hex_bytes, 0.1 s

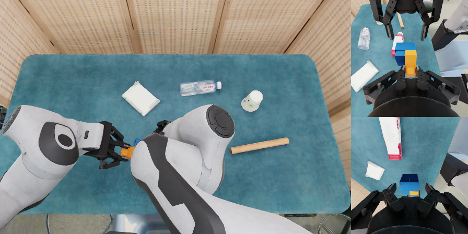R -65 669 144, -47 88 3, -9 -2 -100, 85. L -159 700 139, 56 82 -5, -6 -2 -100, 28. Camera 870, 1 94 35, 100 -1 0

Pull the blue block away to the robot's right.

800800800800800800003800800800800800800FFF
